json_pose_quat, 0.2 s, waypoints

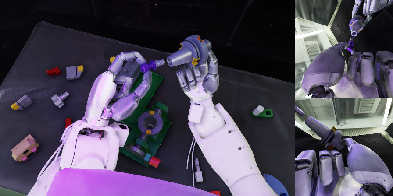R 551 -46 298, 7 14 99, -65 -74 15, 28, tips -44 -76 199, -42 -113 200, -21 -75 99, -2 -79 92, 15 -87 82. L 445 69 337, 67 -74 5, 73 67 12, 15, tips -42 86 194, -42 110 196, -20 75 102, 0 77 96, 19 83 84. Camera 187 3 796, 38 9 -92, 24 -97 0
{"right": {"position": [0.551, -0.046, 0.298], "rotation": [0.351, 0.010, 0.079, 0.933], "gripper": 0.028, "thumb": [-0.044, -0.076, 0.199], "index": [-0.042, -0.113, 0.200], "middle": [-0.021, -0.075, 0.099], "ring": [-0.002, -0.079, 0.092], "little": [0.015, -0.087, 0.082]}, "left": {"position": [0.445, 0.069, 0.337], "rotation": [0.678, 0.317, 0.614, -0.250], "gripper": 0.015, "thumb": [-0.042, 0.086, 0.194], "index": [-0.042, 0.110, 0.196], "middle": [-0.020, 0.075, 0.102], "ring": [0.000, 0.077, 0.096], "little": [0.019, 0.083, 0.084]}}

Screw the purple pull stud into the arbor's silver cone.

{"right": {"position": [0.551, -0.046, 0.299], "gripper": 0.000}, "left": {"position": [0.445, 0.068, 0.337], "rotation": [0.679, 0.317, 0.614, -0.250], "gripper": 0.000, "thumb": [-0.042, 0.085, 0.194], "index": [-0.042, 0.109, 0.196], "ring": [0.000, 0.077, 0.095]}}
